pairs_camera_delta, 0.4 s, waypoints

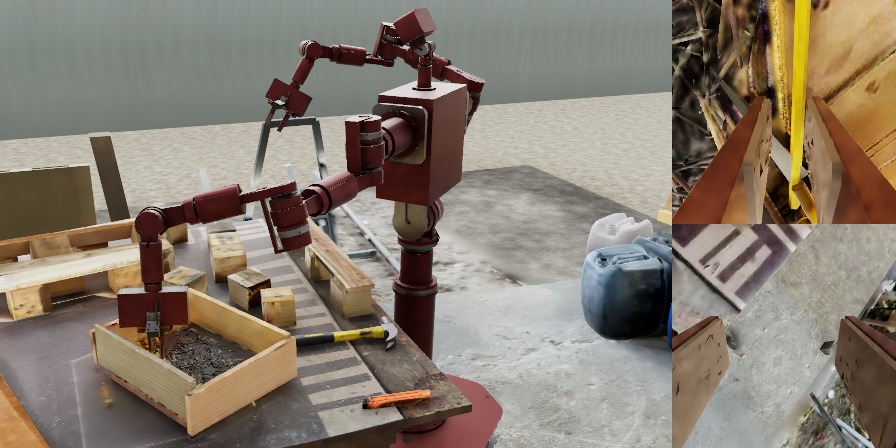R -211 -339 2407, -48 87 9, -81 -48 33, 46. L -384 277 1515, 1 98 19, -99 3 -13, 13. Base. Camera 830, 0 -94 -34

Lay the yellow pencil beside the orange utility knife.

R: position x=+0 y=+0 z=+0 rotation rx=+0.0 ry=+0.1 rz=+0.0 grip=-1 | L: position x=-6 y=+1 z=+1 rotation rx=-0.2 ry=+0.2 rz=-0.1 grip=-1
